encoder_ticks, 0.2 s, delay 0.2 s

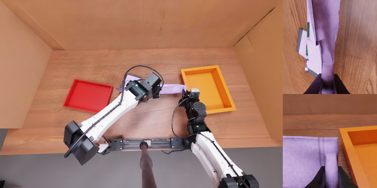R joints 5 50 7 25 5 1, 300 -241 150, 95 -1 -31, -1 -100 1, 11. L joints -45 96 81 -59 -17 48, 293 28 181, 40 1 -92, -92 1 -40, 11. Camera 63 32 796, 33 -1 -94, -2 -100 0
2106,2617,2128,2327,2100,2059,11,1542,3138,2970,1380,1858,2596,11

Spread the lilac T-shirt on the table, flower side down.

2121,2566,2110,2232,2105,2071,0,1512,3097,2879,1421,1847,2558,0
